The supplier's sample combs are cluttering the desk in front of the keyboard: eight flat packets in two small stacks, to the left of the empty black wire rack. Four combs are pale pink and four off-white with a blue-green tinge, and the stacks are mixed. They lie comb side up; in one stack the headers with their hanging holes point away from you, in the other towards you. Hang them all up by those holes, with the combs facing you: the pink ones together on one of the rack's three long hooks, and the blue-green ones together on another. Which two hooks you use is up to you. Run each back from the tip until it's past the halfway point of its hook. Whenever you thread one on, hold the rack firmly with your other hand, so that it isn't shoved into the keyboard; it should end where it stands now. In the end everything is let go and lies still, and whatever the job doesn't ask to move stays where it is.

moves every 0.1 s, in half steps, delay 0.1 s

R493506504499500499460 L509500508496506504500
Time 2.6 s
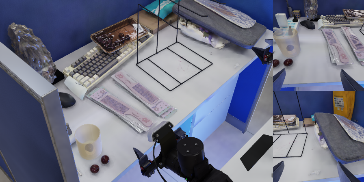C544 R616673496437517576577504564088 L508684388436524573574495567088

R485510507497500497460 L517498517492514509500
R480510509497500497460 L523498522486522517500
R482504510497500500471 L524494524483528523500
R480504512497500500483 L525492529481534526500
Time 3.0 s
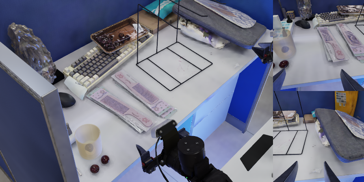C544 R613677497437522574577504564033 L511685391443526578581505558088

R479502510497500500494 L525492532481534526500
R479502510497500500500 L520486534482536527500
R478500512497500500500 L515486534484534529500
R476498513496500499500 L511488535484536529500
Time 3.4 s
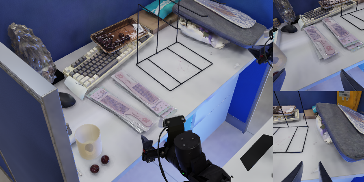C544 R609681499437528573577504564027 L515685397457531585590523537088

R476498513494500500500 L506488534485536530500
R476500513494500500500 L501486534485536530500
R475502512493500499500 L499488535485536530500
R475500512494500497500 L498492537484536529500
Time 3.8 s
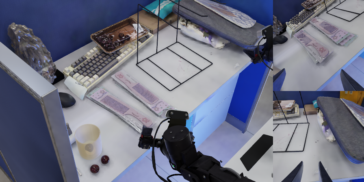C544 R605683500438534571576505564027 L516685403471536589591540514088

R476502513494500497500 L495494537484536529500
R476504513494500497500 L494494535484536529500
R475504512493500499500 L492496534485536527500
R475504512493500499500 L495498534485536527500
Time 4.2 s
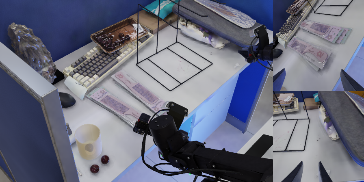C544 R601686502439541568576506565027 L514685409484543589584553489088

R475506512491500497500 L496504533482536527500
R476506513493500496500 L496504533481536526500
R478506512493500496500 L498506531479536524500
R479510510491500495500 L503506531481538523500
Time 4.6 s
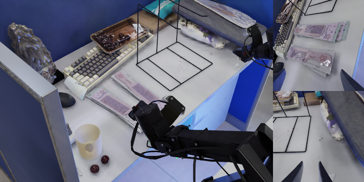C544 R597688505440547565576507565027 L512686416494552585571562467088

R479510507490500496500 L505508530481538523500
R479512507490500496500 L505508530481538523500
R479512507490498496500 L505506530481536523500
R479510507491498495500 L505506530478536523500
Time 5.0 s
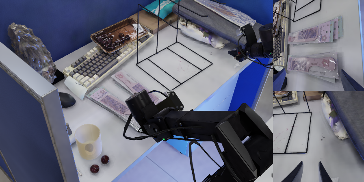C544 R593691506442553563576508564027 L512687422504562578552566445088

R480510506490498493500 L506506528478534523500
R482512505489498495500 L506508525478534523500
R482512505489498495500 L506508525478534523500
R482512505489498495500 L506508525478536523500
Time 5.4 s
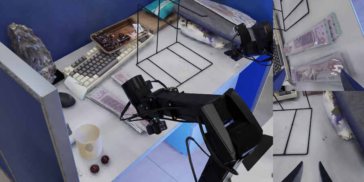C544 R590693508444559558576508565027 L512687429509573568528563428088

R482510505489498495500 L508508527479536522500
R483512503489500495500 L508508524479534522500
R483512503490500493500 L509506522478534523500
R485512505490498493500 L509506522478534523500
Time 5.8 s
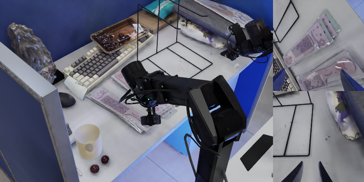C544 R587695509446565554576509564027 L513688435511582556503556417088

R485510505490498493500 L509506522476534522500
R486510503489498495500 L507506521476534522500
R487510502489498495500 L507506518476534522500
R487508502489498495500 L507506518476536522500
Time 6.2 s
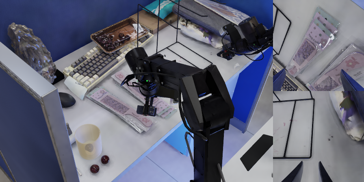C544 R584697510448570550576510565027 L514689441509590542478543413088

R489508503489500495500 L509506517476536522500
R489510503490500493500 L507506515476534522500
R489510503490500493500 L506504514476534522500
R489510503491498495500 L504504513476534522500
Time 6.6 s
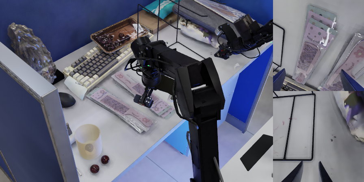C544 R582699511451575545576510564027 L515690447503596529454527415088

R489508503491498497500 L506504511476534522500
R493506499 L506504503483522514500
R494504500 L504504499485520513500
R493502502497500497500 L501500501485520513500
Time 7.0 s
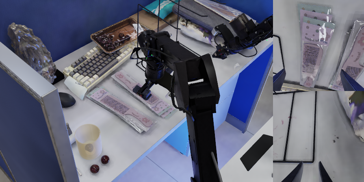C544 R581700512452577542575511565027 L516690449496598520439513422088

R490502502 L503500506483522514500
R492504503494500497500 L504502504483520512500
R493506502494500497500 L503502503485518510500
R494504500 L501502501489514509500
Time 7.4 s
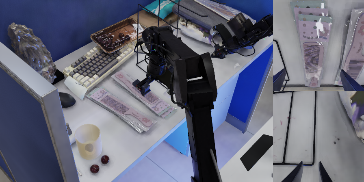C544 R579701513454579541576511564027 L516691452490599513429502429088

R496502499 L503500497493508504500
L503500494496504501500
L501500493
L501500493
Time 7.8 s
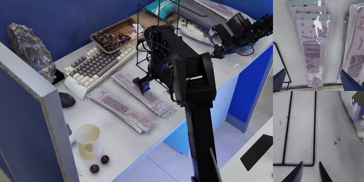C544 R579701513454579541576512564027 L516691453488599512427500431088

L503500491
L501500493
L501500493
L501498496
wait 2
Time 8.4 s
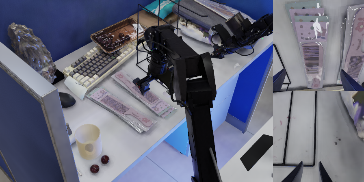C544 R579701512454579540576512564027 L517691452488599510427499432088

hold
hold
R493512507496500501500 L482510522500500497488
R488524513494500503500 L465522542500500497488
R486528517496500504500 L457536550499500496493
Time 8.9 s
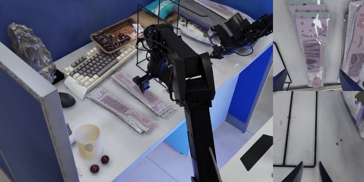C544 R578704513454580538575513564027 L515692457489599512426500433077

R490514516 L472528529
R490508513 L478522523
R490510513 L481520526
R492512511 L479526527499500496500
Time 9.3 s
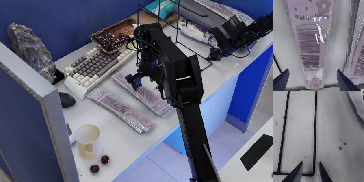C544 R576708515453580537575515564027 L508696463489599511427500432077

R495508509 L485522516
R495504509 L490520510
R496504507 L495518509
R497504509 L494520506
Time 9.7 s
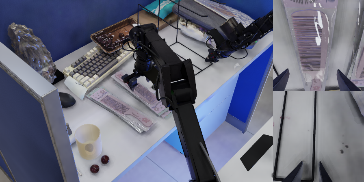C544 R575709516452580537575515564027 L506700465490599510427499432077

R500504506 L494518506
R501506504 L495516509
R501506501 L497518506
R503506500 L497518503
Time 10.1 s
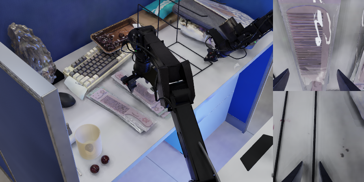C544 R574709517452579538575515564027 L505703466490599509427499432077

R506506500 L497516503
R506506500 L497508503
R506506500 L500506503
R504506499 L500506500
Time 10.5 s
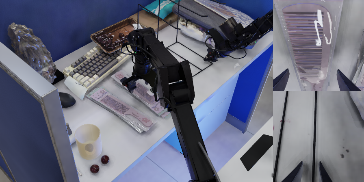C544 R574709517451579538575515564027 L505704466490599509427499432077

R504506499 L500504500
R504504499
R504504499
R504506499
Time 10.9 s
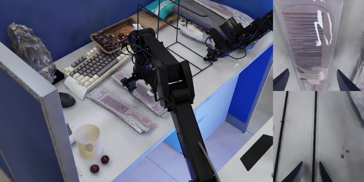C544 R574709517451579538575515564027 L505704466491599509427500432077

R504504499
R504504499
R503504497
R504504499 L500502500
R504504499 L500504500
R504504499 L500504500
R503504497
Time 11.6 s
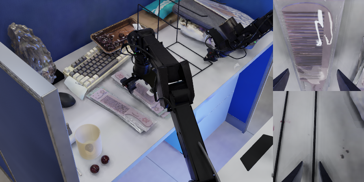C544 R574709517451578538575516564027 L505705466491599510427500432077

R504504499
R504504499
R504504499
R503504497
R503504497
R504504499
R504504499499500499474 L500500500500500500470
R504504499499500499473 L500500500500500500470
R500502494499498501486 L500500500500500500481
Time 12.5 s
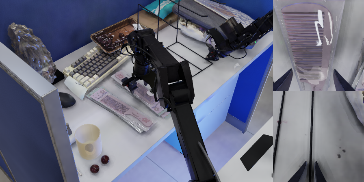C544 R575709518452579539576515563004 L505705466491599510427500432061

R497500494 L500500500500500500486
R497500494 L500500500500500500487
R497500494 L500500500500500500487
R497500494
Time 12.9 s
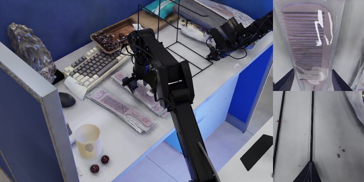C544 R575709518452579539576515563004 L505705466491599510427500432061

R497500494
R497500494
R497500494
R497500494
R497500494
R497500494
R497500494
R497500494 L501484499
R497500494 L504468496
R497500494 L506458494506494494490
R497500494 L510456493510488490490
R497500494 L511452494515478484490
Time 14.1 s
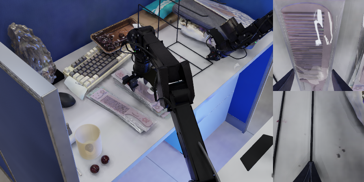C544 R575709518452579539576515563004 L506701465494599510429503430061

R497500494 L508450497519470480490
R497500494 L513454498524468476490
R497500494 L513456498524466476490
R497500494 L516458501525466477490
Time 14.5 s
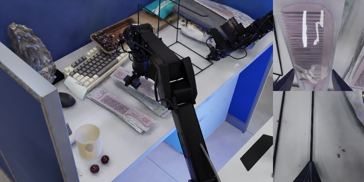C544 R575709518452579539576515563004 L507694463504598521444520419061

R497500494 L517458503525466477490
R497500494 L517458503525466474490
R497500494 L516458501525466474490
R497500494 L516460501525466474490
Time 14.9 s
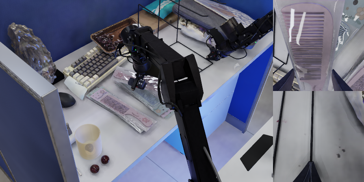C544 R575709518452579539576515563004 L510689461513593534466537413061

R497500494 L518460501526468475490
R497500494 L520462502526468475490
R497500494 L517460503526466475490
R497500494 L517460503525466474490
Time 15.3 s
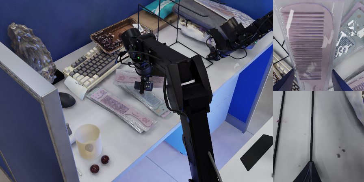C544 R575709518452579539576515563004 L513684459517586549490551414061

R497500494 L518460501525466474490
R497500494 L518462501526468475490
R497500494 L518462501528468474490
R497500494 L518460501528468474490
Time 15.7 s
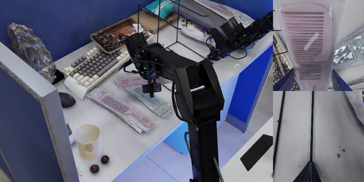C544 R575709518452579539576515563004 L516681457517576562516560422061

R497500494 L518460501528466474490
R497500494 L520460502526466475490
R497500494 L520460502526468475490
R497500494 L516460501526468475490
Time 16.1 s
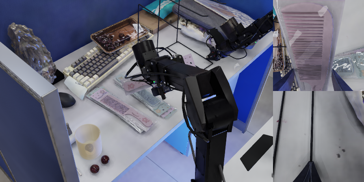C544 R575709518452579539576515563004 L520677455514565575540565435061

R497500494 L514462500526466475490
R497500494 L514462500526466475490
R497500494 L511462500526466475490
R497500494 L510462501529464475490
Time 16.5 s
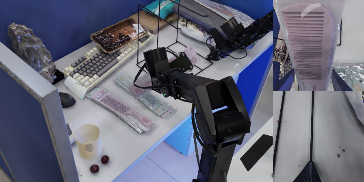C544 R575709518452579539576515563004 L523674453507554584561564454061

R497500494 L511464500529464475490
R497500494 L511462500529464475490
R497500494 L507462498526466475490
R497500494 L506462500526466475490
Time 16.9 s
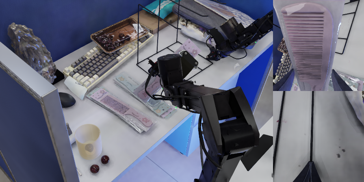C544 R575709518452579539576515563004 L526671451496543590577559476061

R497500494 L506464500528464474490
R497500494 L507466498529464475490
R497500494 L506464500529464475490
R497500494 L503464500529464475490
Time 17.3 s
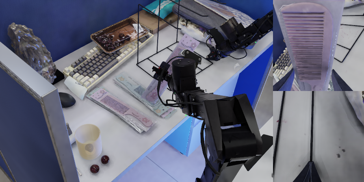C544 R575709518452579539576515563004 L529669449482533593588548499061

R497500494 L503464500529464475490
R497500494 L504466499529464475490
R497500494 L504466499529464473490
R497500494 L501470499529464473490
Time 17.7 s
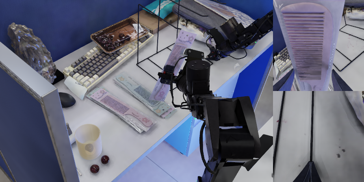C544 R575709518452579539576515563004 L531666449467524591591534524061

R497500494 L501474499528464474490
R497500494 L503476497528464474490
R497500494 L503474497528464474490
R497500494 L501472499529464473490
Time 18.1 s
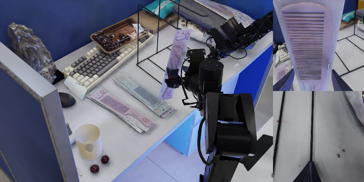C544 R575709518452579539576515563004 L533665448452520586588517545061

R497500494 L500472500529464473490
R497500494 L500476497525470477490
R497500494 L500478497521474481490
R497500494 L496482501514482488490
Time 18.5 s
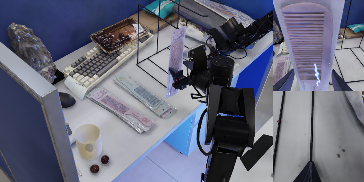C544 R575709518452579539576515563004 L534663447440517578579500561061

R497500494 L492486509508488494490
R497500494 L489490512507492498490
R497500494 L490490507506494500490
R497500494 L492488503507496498490
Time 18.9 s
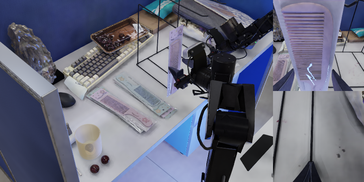C544 R575709518452579539576515563004 L533663449437517576576498564061

R497500494 L496484501507498498490
R497500494 L497484503507498498490
R497500494 L499484501507498498490
R497500494 L499484501507498498490
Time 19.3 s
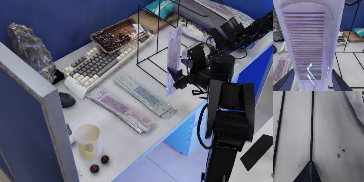C544 R575709518452579539576515563004 L532663449436516575576497565061

R497500494 L499488501
R497500494 L499490501
R497500494 L500494500
R497500494
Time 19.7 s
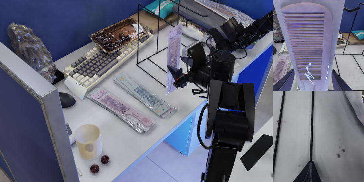C544 R575709518452579539576515563004 L532661449436515575576496565061

R497500494
R497500494
R497500494
R497500494 L520514514497504500490
R497500494 L540526525493510502490
R497500494 L547536534490512502490
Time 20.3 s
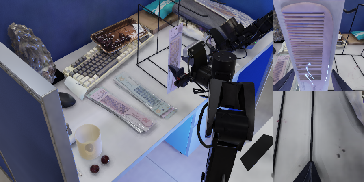C544 R575709518452579539576515563004 L536663451438516577577496564060

R497500494 L542536535490510502490
R497500494 L526524525493506502490
R499500496 L513522521493504502490
R499500496 L506520523493502502490
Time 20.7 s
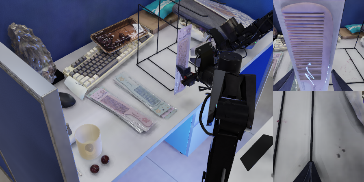C544 R575709518452578539576515563004 L541667456440518578579499561060

R497500494 L499522524493500502490
R497500494 L492520520496498501490
R499500496 L492514511
R499500496 L492510511497498500490
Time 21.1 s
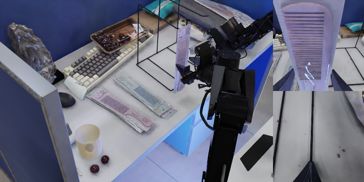C544 R575709518452578539576515563004 L540669460439519577579500562060

R497500494 L492508511
R497500494 L492510509
R499500496 L495512509496498501490
R499500496 L495510511
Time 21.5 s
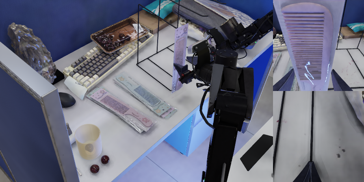C544 R575709518452578539576515563004 L539669461439519577578500563060

R497500494 L490510510
R499500496 L489510509497498500490
R499500496 L494508506
L497510503
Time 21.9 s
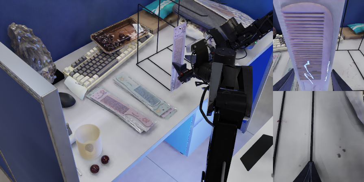C544 R575709517452578539576515563004 L538670463438519576577500564060

L499510501
L499510501
L499508501
L499508501
L499508501
L501508501
L500504500
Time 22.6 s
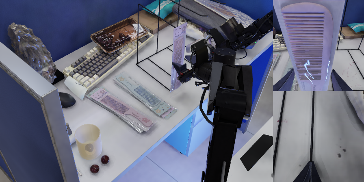C544 R575709517452578539576515563004 L538671463438520576577501563060

hold
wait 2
L488504519504498504490
L472508537509498505490
L464504549510500507490
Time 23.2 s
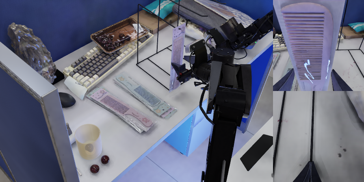C544 R575709517452579538576515564004 L536672466437517575577500564060

L466498550510502507490
L460492553511500508490
L460490556511500508490
L457490553506500506490
